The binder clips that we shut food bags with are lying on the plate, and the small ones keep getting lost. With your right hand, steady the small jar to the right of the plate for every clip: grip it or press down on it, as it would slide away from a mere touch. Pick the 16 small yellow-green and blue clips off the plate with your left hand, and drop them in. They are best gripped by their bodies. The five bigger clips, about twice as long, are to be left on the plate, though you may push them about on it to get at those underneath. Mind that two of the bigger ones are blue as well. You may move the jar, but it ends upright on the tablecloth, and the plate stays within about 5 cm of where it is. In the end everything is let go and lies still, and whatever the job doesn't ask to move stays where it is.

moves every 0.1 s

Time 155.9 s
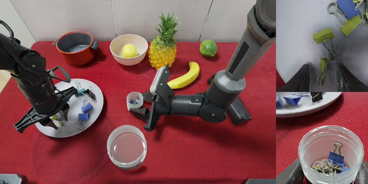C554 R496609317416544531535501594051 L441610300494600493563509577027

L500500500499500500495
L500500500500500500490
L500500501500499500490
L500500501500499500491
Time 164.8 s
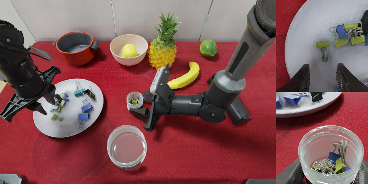C554 R496609317416544531535501594051 L436597305493600499539504592027

L498502498
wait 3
L500503500
L500506500
L499508500500499501500
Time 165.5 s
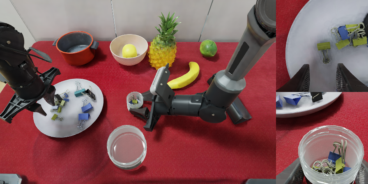C554 R496609317416544531535501594051 L435598305492600499539504592027

L499509500
L500509500
L500508500
L500508500
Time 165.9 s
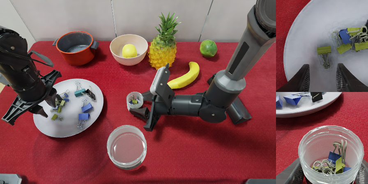C554 R496609317416544531535501594051 L435601305492600499539504592027

L500509500
L500509499
L500509499
L500509500
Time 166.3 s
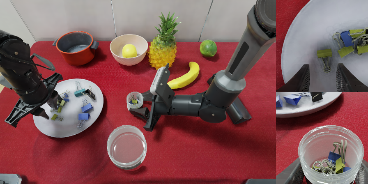C554 R496609317416544531535501594051 L435604305492600499539504592027

L500508500
L500508500
L499509499
L499509499
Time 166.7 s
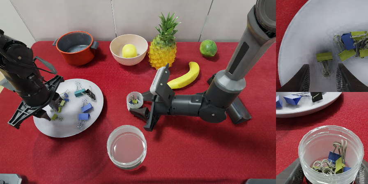C554 R496609317416544531535501594051 L435606305492600499539504592027

L499509500
L499509500
L500508500
L500508499
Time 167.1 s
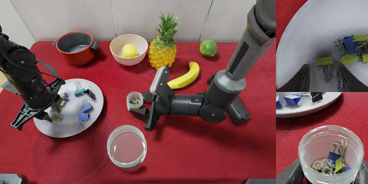C554 R496609317416544531535501594051 L434609305492600500539504592027

L499509499
L499509499
L500506500
L500503500
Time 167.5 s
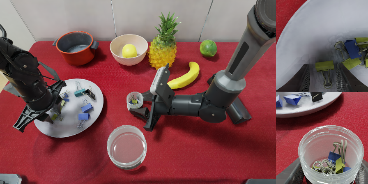C554 R496609317416544531535501594051 L434611305492600500539504592027

hold
hold
hold
L500501499499499501495
L500501500499499501495
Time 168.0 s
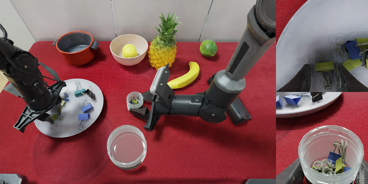C554 R496609317416544531535501594051 L434611305491600499539504592025

L500501500500499500490
L501500501500500500490
L501500501500500500491
L501500501500500500491
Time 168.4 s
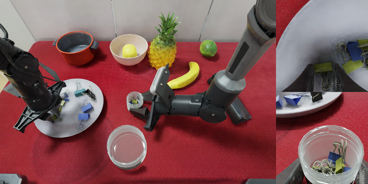C554 R496609317416544531535501594051 L434611305491600499538504592018

L500500501500500500495
L500500501500500500495
L501500501500500500495
L501500501500500500505
hold
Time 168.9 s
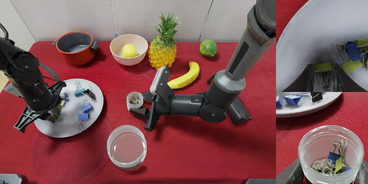C554 R496609317416544531535501594051 L434611305491600499538504592018

hold
L501486500
L502473500
L503462499
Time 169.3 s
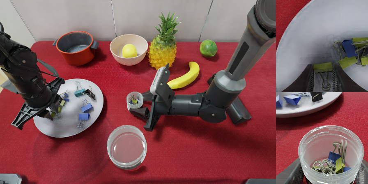C554 R496609317416544531535501594051 L434609306491600499538504593018

L504458498
L503471497
L502485497
L502494497
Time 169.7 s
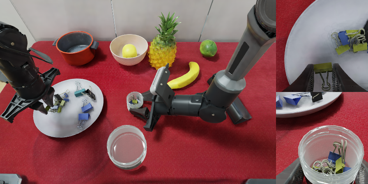C554 R496609317416544531535501594051 L434599306490600499537505593018

L502496498
L502497499
L502497499
L502498499
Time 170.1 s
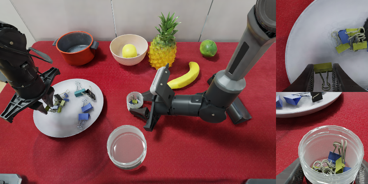C554 R496609317416544531535501594051 L435598306491600499537505593018

L501498499
hold
hold
hold
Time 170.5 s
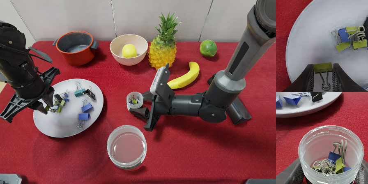C554 R496609317416544531535501594051 L435598305491600499538504592018

hold
L513494503500500498500
L527488505500501496500
L534484507500501495500
L538487507500501494500
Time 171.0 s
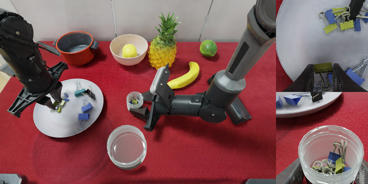C554 R496609317416544531535501594051 L442595307494600499540503591018

L540491506499500492500
L540495506499500491500
L541498506498500491500
L542500507499501491500
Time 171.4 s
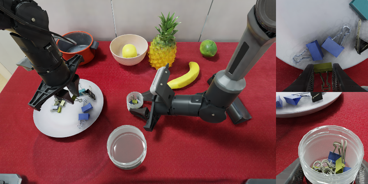C554 R496609317416544531535501594051 L457592310505600500541498591018

L541501507499502491500
L542503507499502491500
L544504509500502490500
L543505509500501490500
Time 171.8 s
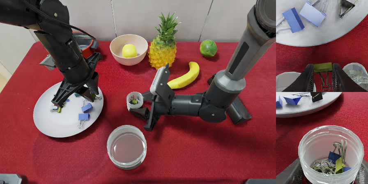C554 R496609317416544531535501594051 L470592311515599497543496590018

L543506511501501490500
L543507511501501490500
L541508511501501491500
L529506508501501493500
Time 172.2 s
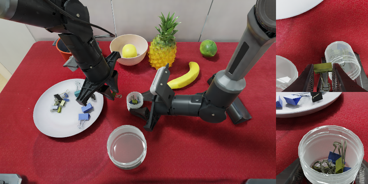C554 R496609317416544531535501594051 L483594314525597497544492590018

L524507507501500495500
L521508507501500496500
L520509508501500496500
L517508507501500496500
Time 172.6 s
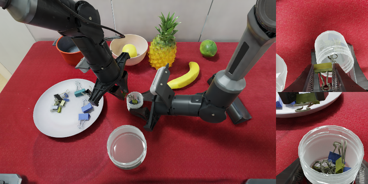C554 R496609317416544531535501594051 L489595315529596496544490589018

L515507506502500497500
L513506506502500497500
L511505506
L510505506
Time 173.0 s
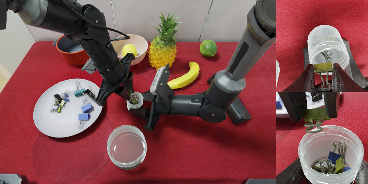C554 R496609317416544531535501594051 L493597315532595497544488589018

L510505506501500498500
L510505505
L507504505
L504503504
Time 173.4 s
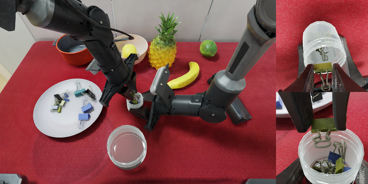C554 R496609317416544531535501594051 L496598316533594496545488589018

L502503504
L502503504
L502503504
L502503504
L502502503
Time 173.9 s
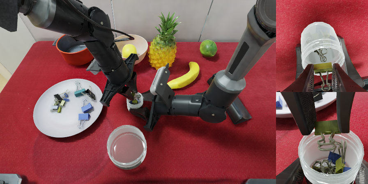C554 R496609317416544531535501594051 L496598316533594497544487589018

L501501502
hold
hold
hold
hold
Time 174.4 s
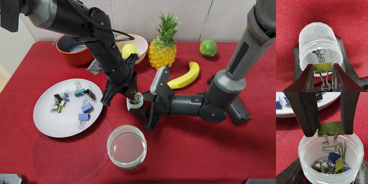C554 R496609317416544531535501594051 L496598317533594497544487589018

L500500500500500500514
L500500500500500500510
hold
hold
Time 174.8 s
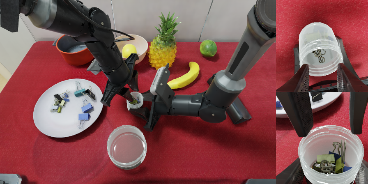C554 R496609317416544531535501594051 L496598317533594497544487589028

hold
hold
L485496499499497502500
L471492497498495504500
L460490495498494506500
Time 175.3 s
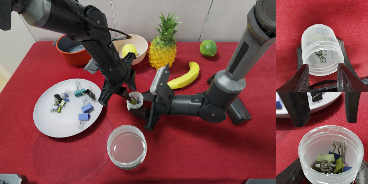C554 R496609317416544531535501594051 L493597317533595498542487590028

L452491495497492509500
L449495493496491510500
L450497491495491511500
L449499491496491511500
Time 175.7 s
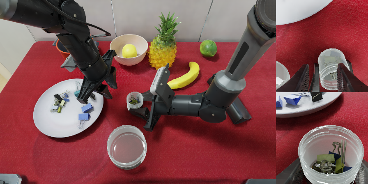C554 R496609317416544531535501594051 L479594316524597499535492593028

L449500491496491511500
L449501491496490511500
L449503491496490511500
L449504491497490511500
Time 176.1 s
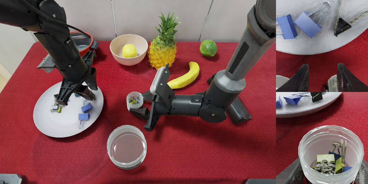C554 R496609317416544531535501594051 L464595315514599498525498597028

L452504491497491510500
L465503492498493507500
L470504492498494507500
L473505492498495506500
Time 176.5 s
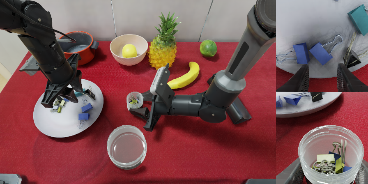C554 R496609317416544531535501594051 L454596314507600498519500598028

L474506493498495506500
L477505494499495505500
L480504495499496504500
L483503495499496504500
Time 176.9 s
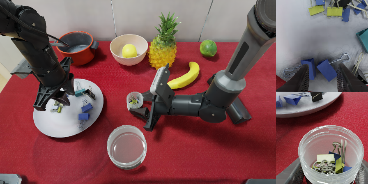C554 R496609317416544531535501594051 L449597313503600497515503599028

L484502496500497504500
L485502496500497504500
L485503496500497503500
L486503496499497503500
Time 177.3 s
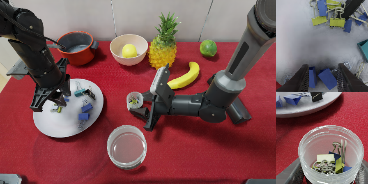C554 R496609317416544531535501594051 L446598313501600497512503599028

L489502496499498502500
L491501496
L493501496
L493501496
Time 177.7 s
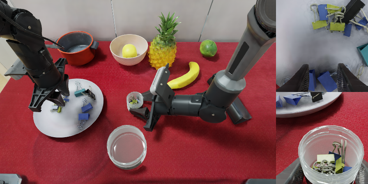C554 R496609317416544531535501594051 L445598313500600497511503599028

L494501495
L494500496
L495500497
L497500498
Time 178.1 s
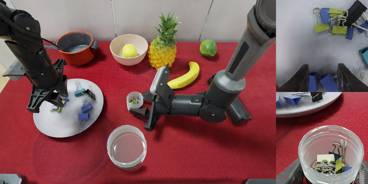C554 R496609317416544531535501594051 L444598312500600497511503599028

L498500499
hold
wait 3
L495500504501501500495
L489501509501503500495
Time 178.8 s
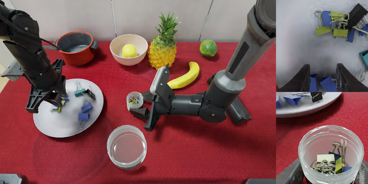C554 R496609317416544531535501594051 L442598312499600497510504599025

L485503512501504500500
L484504514501506500500
L485507515501505500500
L485508516501505500500
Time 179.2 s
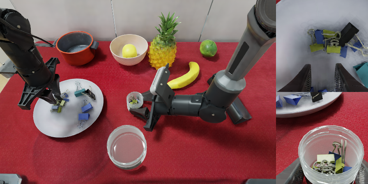C554 R496609317416544531535501594051 L437600315499600497514503599024

L491506512501503499500
L495509509
L498512507
L499513506
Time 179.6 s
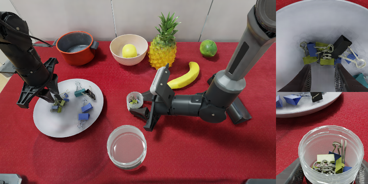C554 R496609317416544531535501594051 L434602317499600498515502599024

L500510504
L501509502
L501510501
L501511500
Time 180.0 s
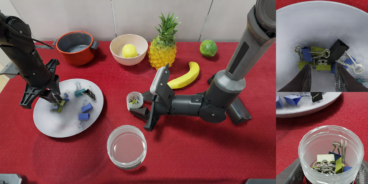C554 R496609317416544531535501594051 L434605319499600499516501599024

L501512499
L501512498
L501509498
L501506498
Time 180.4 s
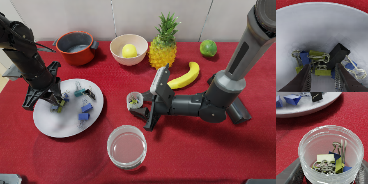C554 R496609317416544531535501594051 L434607319499600499516501599024

L501505498
L501504498
L501503498
L501502499
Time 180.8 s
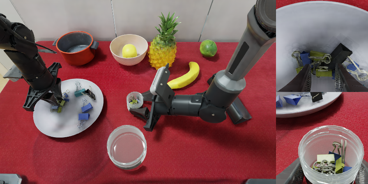C554 R496609317416544531535501594051 L434608319500600498516502599024

hold
hold
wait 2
L500500500500500501495
L500501500500500501495
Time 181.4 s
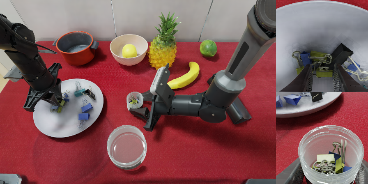C554 R496609317416544531535501594051 L434608319500600498516502599022

L500501500500500500490
L500500500500500500491
L500500500500501500493
L500500500500501500495
